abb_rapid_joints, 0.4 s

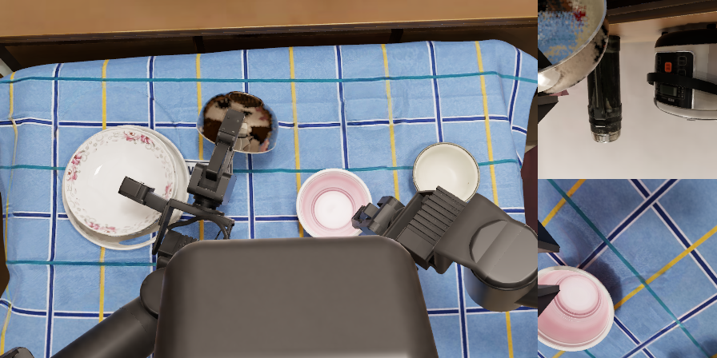R joints -34 -62 89 -134 47 28 59, 243 -142 99, 16 19 -97, 62 74 25, 31. L joints 4 22 -52 -85 113 -27 -39, 400 59 133, 92 -34 18, -17 7 98, 17. Camera 102 12 1084, 22 0 -98, -1 -100 0
T_ROB_R: MoveAbsJ [-34.4,-62.4,89.1,-133.8,46.7,28.4,58.8], vmax, fine, tool0;
T_ROB_R: g_MoveTo 31.0;
T_ROB_L: MoveAbsJ [4.2,22.3,-52.3,-85.5,113.1,-27.0,-38.9], vmax, fine, tool0;
T_ROB_L: g_MoveTo 17.0;

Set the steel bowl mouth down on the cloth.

T_ROB_R: MoveAbsJ [-34.2,-60.9,89.4,-130.8,46.6,27.7,57.2], vmax, fine, tool0;
T_ROB_R: g_MoveTo 32.0;
T_ROB_L: MoveAbsJ [3.3,20.5,-52.5,-81.0,114.3,-26.4,-42.1], vmax, fine, tool0;
T_ROB_L: g_MoveTo 0.0;
